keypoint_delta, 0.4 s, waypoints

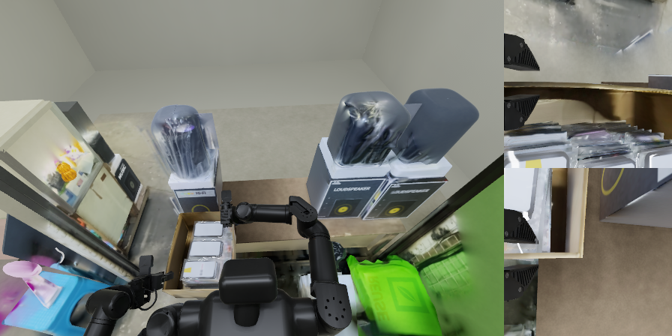R -139 1072 533, -4 96 27, 100 2 9, 26. L -447 1098 282, -1 91 42, 100 -1 4, 31. Camera 1329, -2 75 66, 100 3 0

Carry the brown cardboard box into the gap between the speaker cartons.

R501530499507501501498500500 L502532500498500499507501499
